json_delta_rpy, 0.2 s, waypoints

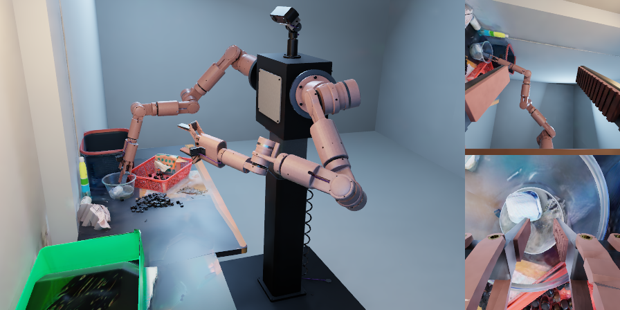R 651 -353 61, 31 5 -95, 17 -98 0, 30. L 472 175 414, 50 -86 8, 8 14 99, 80. Base. Camera 729 1533 852, -29 -89 -34, -95 31 0

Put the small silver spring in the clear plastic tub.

{"right": {"position": {"x": -9.5, "y": 3.1, "z": 40.0}}, "left": {"rotation": {"roll": -0.2, "pitch": 0.5, "yaw": -0.2}, "grip": 1.00}}
